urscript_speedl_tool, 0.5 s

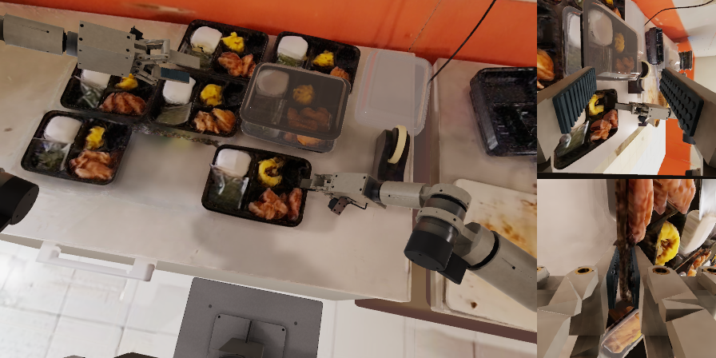R 87 715 254, -60 73 33, -73 -67 16, 9. L -153 513 413, 87 48 11, 49 -86 -14, 54. Camera 764, -1 94 35, 100 1 0

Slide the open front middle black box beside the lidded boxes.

speedl(in_tool([-0.011, -0.044, -0.038, 0.00, 0.00, 0.00]), a=5) # right
rq_move(238) # right
speedl(in_tool([0.000, 0.000, 0.000, 0.00, 0.00, 0.00]), a=5) # left
rq_move(69) # left
